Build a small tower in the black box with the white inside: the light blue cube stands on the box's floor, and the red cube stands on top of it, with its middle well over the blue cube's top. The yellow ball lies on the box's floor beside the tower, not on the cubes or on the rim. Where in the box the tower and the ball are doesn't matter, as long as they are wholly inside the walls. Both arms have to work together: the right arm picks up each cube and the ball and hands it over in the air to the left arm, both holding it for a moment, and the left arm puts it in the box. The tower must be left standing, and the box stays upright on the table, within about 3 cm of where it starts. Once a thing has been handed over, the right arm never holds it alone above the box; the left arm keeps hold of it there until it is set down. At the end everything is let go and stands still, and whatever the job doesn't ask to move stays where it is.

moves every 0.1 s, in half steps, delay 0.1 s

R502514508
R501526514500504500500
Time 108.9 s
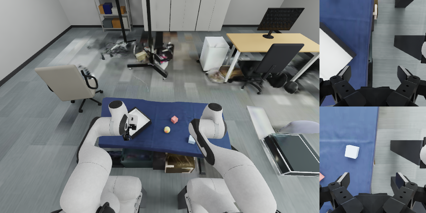C550 R573712358499600500497500400085e569626241 L447709362501600501501501400085e445626243

R501550526500506500500
R503574536498510500500
R505592542496512501500
R505598544496512501500
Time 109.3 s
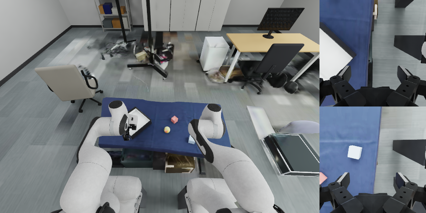C550 R573716362500600502495502400085e569624245 L447709362501600501501501400085e445626243

R505600546496512501500
R505598546496512501500
R503596544496514501500
R503596544496514501500
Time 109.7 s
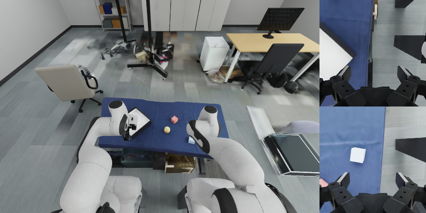C550 R574728368500600501490501401085e570620257 L447709362501600501501501400085e445626243

R503596544496514501500
R502596547496514501500
R502594549496514501500
R500594551496514501500
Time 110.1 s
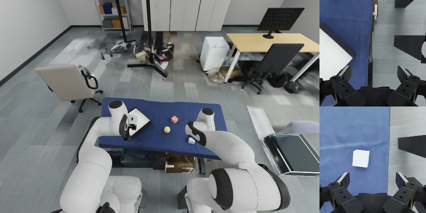C550 R575741374500600501484501401085e570618271 L447709362501600501501501400085e445626243

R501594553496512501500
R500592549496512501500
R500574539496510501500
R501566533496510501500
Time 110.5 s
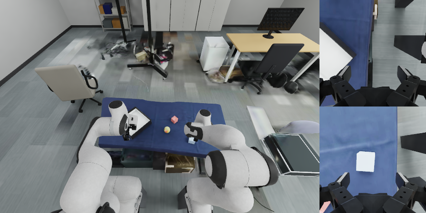C550 R576752379500600501479501402085e571618285 L447709362501600501501501400085e445626243

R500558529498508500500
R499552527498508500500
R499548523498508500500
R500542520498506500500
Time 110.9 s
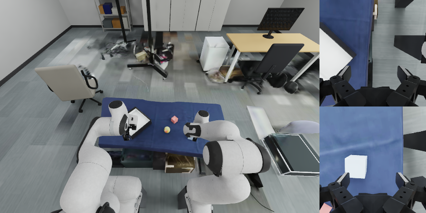C550 R576759382500600500476500403085e571619294 L447709362501600501501501400085e445626243

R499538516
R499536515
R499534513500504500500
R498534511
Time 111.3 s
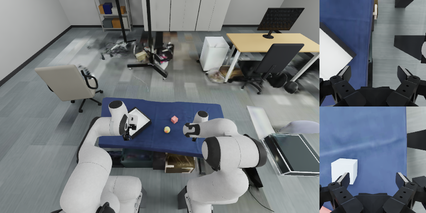C550 R576762384500600500475500403085e571621299 L447709362501600501501501400085e445626243

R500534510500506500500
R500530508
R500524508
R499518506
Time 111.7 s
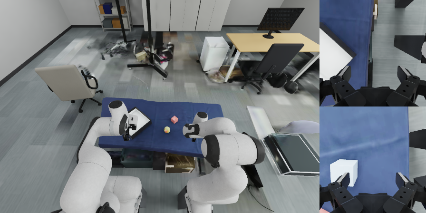C550 R576765384500600501474501403085e571621301 L447709362501600501501501400085e445626243

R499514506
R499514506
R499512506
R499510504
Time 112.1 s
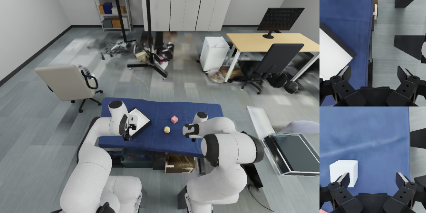C550 R576766385500600501473500404085e572622303 L447709362501600501501501400085e445626243

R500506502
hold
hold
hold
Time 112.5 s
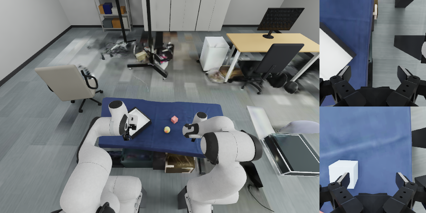C550 R576767385500600500472500404085e572622304 L447709362501600501501501400085e445626243

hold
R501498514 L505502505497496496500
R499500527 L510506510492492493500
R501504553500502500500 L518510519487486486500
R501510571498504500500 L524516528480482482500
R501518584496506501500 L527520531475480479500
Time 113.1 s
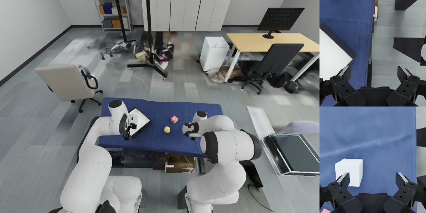C550 R576766390500600502472502404085e572623306 L448709363504600500503500400085e445625245

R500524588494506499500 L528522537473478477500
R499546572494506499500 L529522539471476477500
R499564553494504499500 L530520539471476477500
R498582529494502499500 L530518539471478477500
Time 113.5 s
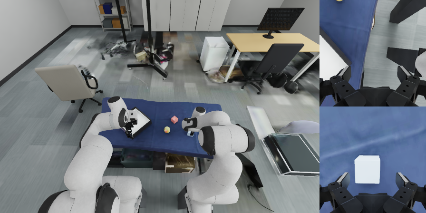C550 R576769401500600502469502405085e572628315 L452712367515598491513489401085e445621256

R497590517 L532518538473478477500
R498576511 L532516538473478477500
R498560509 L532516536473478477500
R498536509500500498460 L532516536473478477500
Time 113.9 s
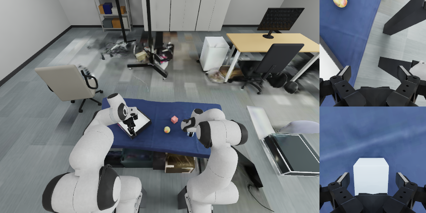C550 R576781403499600500468499405085e573634325 L456714372527594482521476405085e444618269

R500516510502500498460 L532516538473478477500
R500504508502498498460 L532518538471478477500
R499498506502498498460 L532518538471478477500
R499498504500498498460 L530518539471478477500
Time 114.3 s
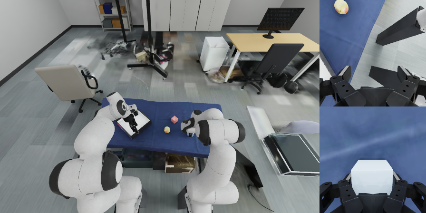C550 R576785403499600500467499405058e573636328 L460717376540588475527463411085e443618280

R499498504500498498460 L531518541473478477500
R498498502500498498460 L531516541473478477500
R500500502500498498460 L530516539473478477500
R500482500500500498460 L529516539473478477500
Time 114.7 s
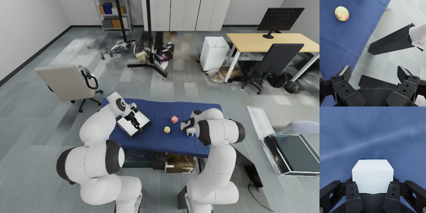C550 R576785404499600500468500405043e573636328 L464719381552580470531450419085e443618291

R502464500500500498460 L529516539473478479500
R502434500500500500490 L524514536476480481500
R503408495498500502490 L521512534478482482500
R502390491499500504490 L519510531478484482500
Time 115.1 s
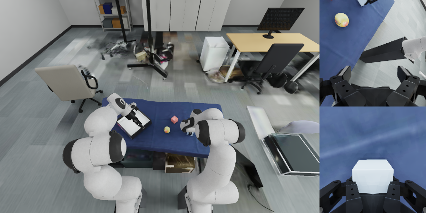C550 R575782405500600501468501405043e573635327 L468721385563571468533439428085e442620300

R491380488503498522490 L519510533477482480500
R480380484504494538490 L521512534475480479500
R483410479503494534490 L516510527480484484500
R477418476506492540490 L516512529480484484500
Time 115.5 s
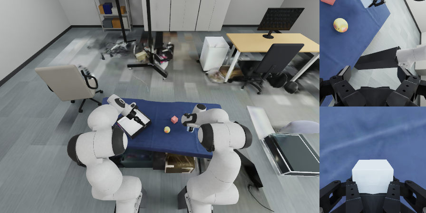C550 R573767407491600502468499405043e573629318 L472723389571563468533430437085e442623307

R460422476507490545490 L519512531480484482500
R438424476509488553490 L523510534477480478500
R426420479510488557490 L524514536475480477500
R417426483512488559490 L526516537473478477500
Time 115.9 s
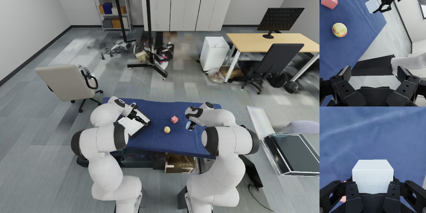C550 R568757406470595504472495404043e575626312 L475725392578554469532422446085e442625313

R410430488512488559490 L526516537472478475500
R405440493514488558490 L528516537472478475500
R401446496515490560490 L530514535474480475500
R400452498515490560490 L530514535475480477500
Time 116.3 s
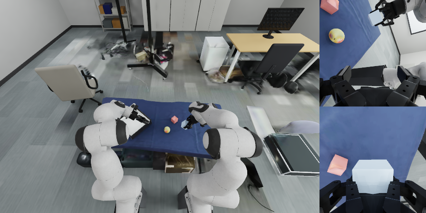C550 R555749405444583506478492403043e576625309 L479727397587541473528413459085e441629320

R400456502517490560490 L532512534475480477500
R403460506517490560490 L533512532474480475500
R402462510517490562490 L535512530474480475500
R402464512517492562490 L534512528474480475500
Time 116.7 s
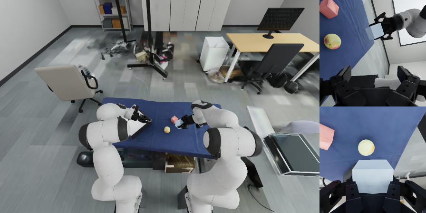C550 R540744404423564506485491402043e577625311 L484729401593529478522407471085e440632326

R403462516517492564490 L536512525474478475500
R405462516517494564490 L537510523474478475500
R410462519517494562490 L536508517474480475500
R437468519514498546490 L526506509479484480500
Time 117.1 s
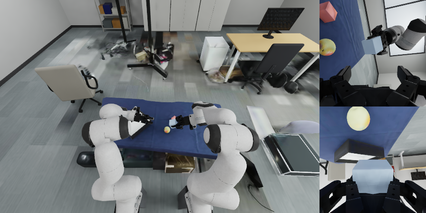C550 R526740403408539504492492401043e579629317 L490731404597517485515403483085e440636330

R445470520513498542490 L522504506482486481500
R451468520514500538490 L519500504484486483500
R455466520514500538490 L517498503485488485500
R459468519513502534490 L516498501487488486500
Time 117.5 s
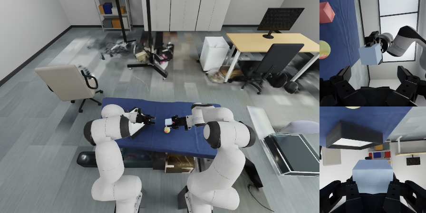C550 R517738403403522502497493400043e581633323 L493732406599509491509401491085e440637333

R471474518512502526490 L512498500489492488500
R477474517511504524490 L508498500490492490500
R481474516511504522490 L506498501490492490500
R481472516511504522490 L506498501490492490500
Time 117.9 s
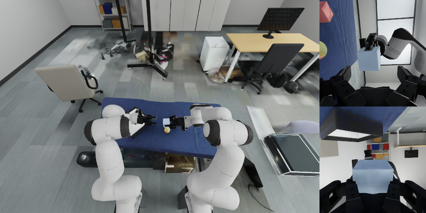C550 R512737404401513501499495400043e582636327 L495733406600506493506400495085e440638333

R481472516511504522490 L508500500492492489500
R479474517511504522490 L508500498492494489500
R481474516510504520490 L508500498492494489500
R487476517510506516490 L504500499492494491500
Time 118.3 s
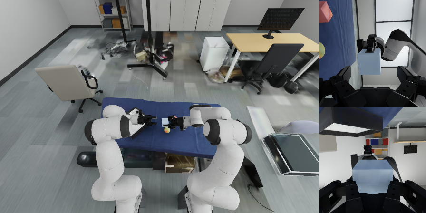C550 R509735404400507500500496400043e583638329 L497733406600504496504400497085e440638333

R493478516509506514490 L502498500494496493500
R497478517509506512490 L500498500494496493500
R499478515508506511490 L500496500494496493500
R501478514508506511490 L500498500495496495500
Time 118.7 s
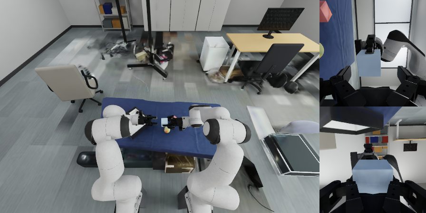C550 R508735404400505499500496400043e583639330 L497733406600502497502400499085e440638334

R501478514508506511490
R500482512506506509490
R500490508503504505490
R499496504
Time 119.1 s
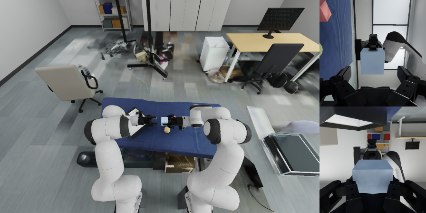C550 R508733405400501502498499400043e584639330 L497733406600500498500400501085e440639334

hold
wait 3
L512498500
L524498499
L549498500
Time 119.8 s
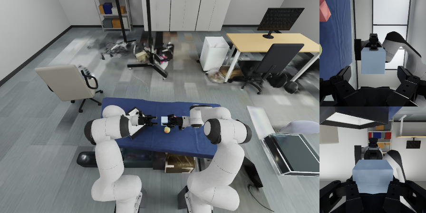C550 R508733406400500502498500400043e584639330 L498732406600500498500400501085e440639334

L569500498
L583504497
L587508496
L571510496501500506500
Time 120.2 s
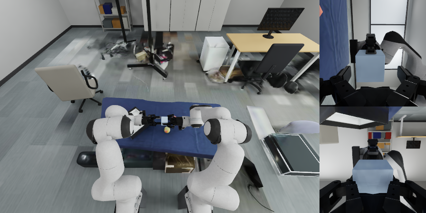C550 R508733406400500502498500400043e584639330 L507731406600497498497400501085e442639334

L551510498501500506500
L527510501502498508460
L511510502502498508460
L505510503502498508460
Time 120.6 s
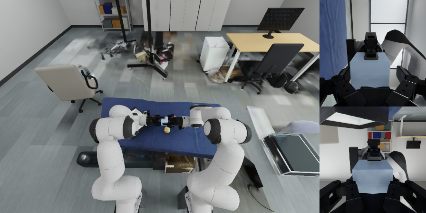C550 R508733406400500502498500400043e584639330 L515731405600497497497400501077e445639334

L502508502501498506460
L502506502501498506460
L504502499501500504460
R499504496 L506498499503500504460
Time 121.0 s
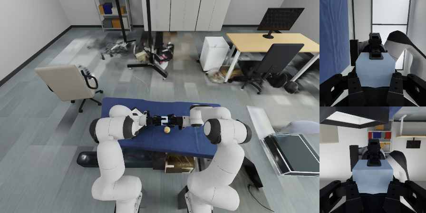C550 R508732406400499502498500400043e584639330 L514733406600499498499400501043e445639334

R499504496 L506498499503500504460
R499504496 L506498499503500504460
R499504496 L506498499
R501504496500500498540 L506498499
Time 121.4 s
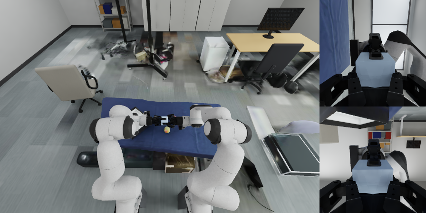C550 R508732406400499502498500400043e584639330 L514733406600499498499400501043e445638334

R501504496500500498540 L505498497
R501504494500500498540 L504496497
R501502496500500498534
R512502500500500500525 L474506501
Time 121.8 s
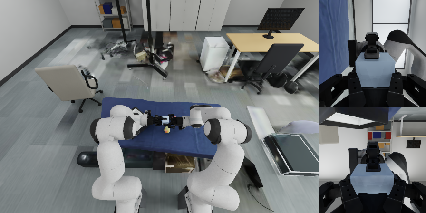C550 R508733406400500502498499400064e584639330 L517731406600500497500400500043e446638333

R523500503502500500517 L454510503
R541504510504496491508 L429514504502502508490
R556508513507494484500 L413516504505508515490
R559512520511488473500 L403518504512514526490
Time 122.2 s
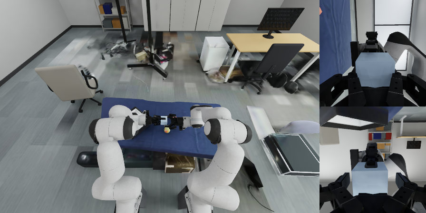C550 R510734406400501503497499400085e585639330 L511733406600503498503400499043e445637332

R557510527513486467500 L400518511515518534490
R547508531515484462500 L403524516516520539490
R541508532516484460500 L408528519517522543490
R536510533516482458500 L410536521517522543490
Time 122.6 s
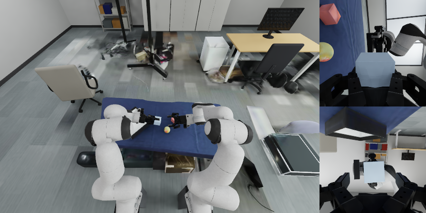C550 R518738409401515498503505400085e585639330 L497735407598520493519402491043e443635330

R532514534515482456500 L411540523515522544490
R530516537515482456500 L411544523516520546490
R530516539516484458500 L411546523514520546490
R530518539516484458500 L411546523514520546490
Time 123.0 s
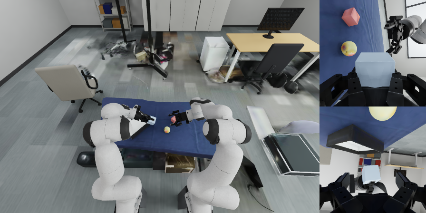C550 R522741413407535492512510401085e582638330 L484739410590542488539410479043e442634329

R531518541514484458500 L411546523514522546490
R531518541514484458500 L409546523516522546490
R529518543514484458500 L407546523516522546490
R530520545514484458500 L407548523516522546490
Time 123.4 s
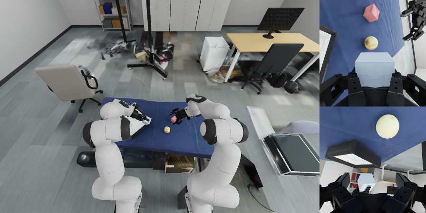C550 R525745418416553488522513403085e579638330 L472744413577563485556424467043e443634328

R528522545514484458500 L404548522516522546490
R528524547514484458500 L404548522516522546490
R529528549514484460500 L404546520516522546490
R529530549514484460500 L404546520516522546490
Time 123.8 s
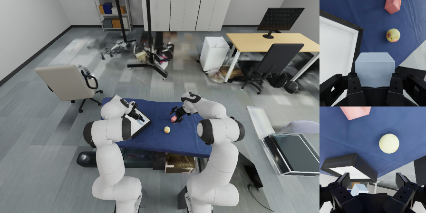C550 R528748423430570487532514406085e575639331 L459750417559580486568442456043e444633328

R529532551514484460500 L404544520516522546490
R529532551514486460500 L402546520516522546490
R527532554514486458500 L401548516516522546490
R527532554514486458500 L403554514514522546490
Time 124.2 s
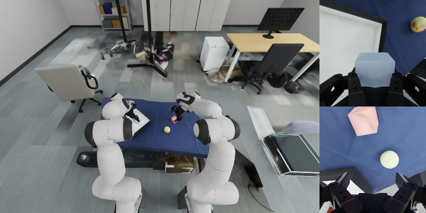C550 R531753428445583487542514410085e572640333 L446754421538592490575463445043e445633328

R527532554514486458500 L404560512514522548490
R527532554514486460500 L414572510514522546490
R529534553514486460500 L420584508512522547490
R529534551514486460500 L438596505508518537490
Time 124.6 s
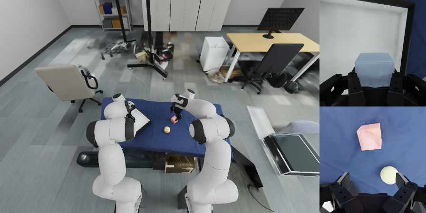C550 R533757433464593490551510414085e567642335 L434759424516599497575486436043e447634328

R528532547513488465500 L452598504504514530490
R525526542510490469500 L462588502500508520490
R522522538509492474500 L470578502499506515490
R524518536509492476500 L474566501496506511490
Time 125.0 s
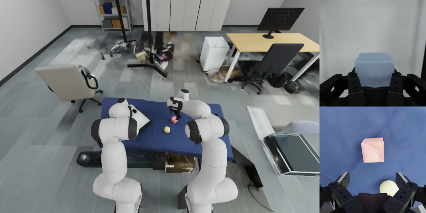C550 R535762437479598493557506418085e562645337 L429770424504600501573498432043e449637332

R523516534510494478500 L478558503496504509490
R521514530508494480500 L482552502497504507490
R520512528507496482500 L484548503497504505490
R517508525505498487500 L487542505497504505490
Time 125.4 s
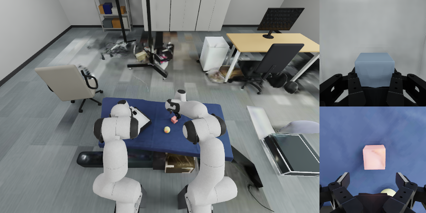C550 R536765439488599496561504421085e560646338 L428775424501600501573500432043e450639335

R517508525505498485500 L489540504496504503490
R519512525507496482500 L489540504496504503490
R519514525508494480500 L489542506
R515512523507496484500 L489540506
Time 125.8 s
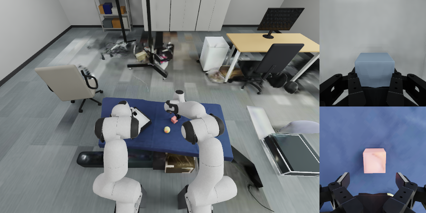C550 R536767440494600497562501422085e558647338 L427777424501600501573500432043e450640336

R515508521506498489500 L489536506
R516502519504500491500 L489532508
R518498519503500493500 L489528508
R518498519503500493500 L489526508
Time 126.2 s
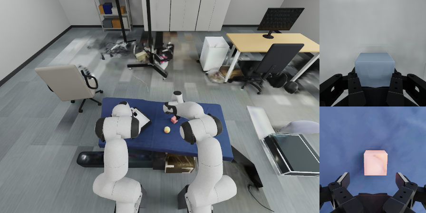C550 R536768440498600498564500423085e556648339 L428779423500600501573500431043e451641337

R516498519503500495500 L489524508
R513498516 L491520506
R506500511 L493512506
R503502505 L496502503
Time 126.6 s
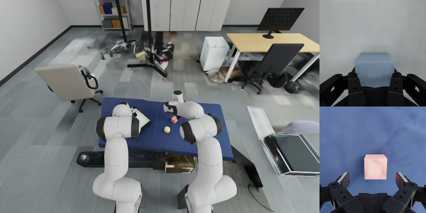C550 R538768442499600500564500423085e556648339 L426782424500600500572500431043e450643339

hold
hold
hold
hold
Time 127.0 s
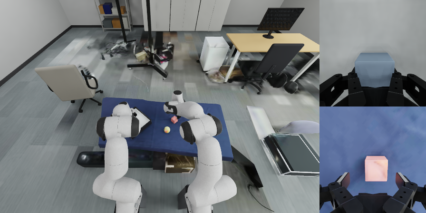C550 R538768443500600500563500423085e556649339 L426782425500600500572500430043e450644339

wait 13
R500508492 L501504496
R503520485 L502508498
R503544485 L502506498500500500540
R503568485 L502506498500500500540
R502584489 L502506498500500500540
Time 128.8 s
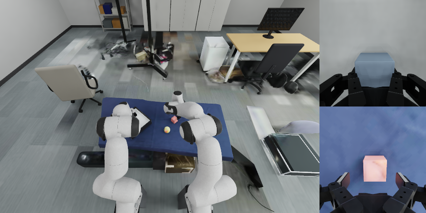C550 R539770441500600499563499423085e556650340 L426782425500600500572500430047e450644339

R501592494 L502506500500500500534
R500576498 L501504504502500500525
R498558500 L501502506502500500516
R496536503502500502460 L501490506502500500507
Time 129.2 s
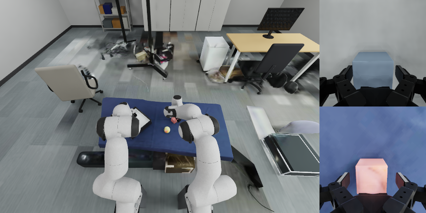C550 R539782440501600499563499423085e556654343 L426783424500600499572500430081e450644339

R495520505502500502460 L499480506
R495510507502500502460 L499450506
R495508507502500502460 L499422504
R495508507502500502460 L502396502496496493500
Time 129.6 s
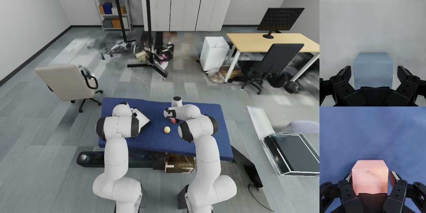C550 R540784440501600499563498423058e555655344 L426781425500600500571500430085e450643338

R495508507502500502460 L507384492493492485500
R495508507502500502460 L506408491493492485500
R495508505502500502461 L512418491490490480500
R497508505500500502461 L518428488486488472500
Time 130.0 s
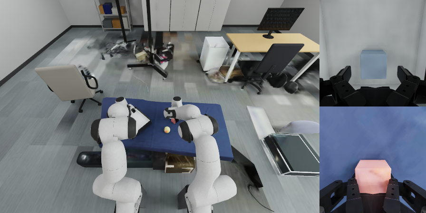C550 R539784440501600499564499423039e555656344 L427767425505600499572496431085e448637332

R498490502500500502461 L531430490482484465500
R498470502 L540428494484484461500
R500440500 L544432495486486460500
R500412498499502504490 L548438496488488462500
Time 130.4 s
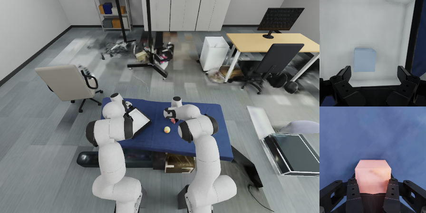C550 R539784441500600500564500423039e555655344 L429758423520598492576479438085e445635330

R502402491497502505490 L546448497489490468500
R500396482490508519490 L554452495489490466500
R496398472484512532490 L563450491488490464500
R493406467480516543490 L573452489486488460500
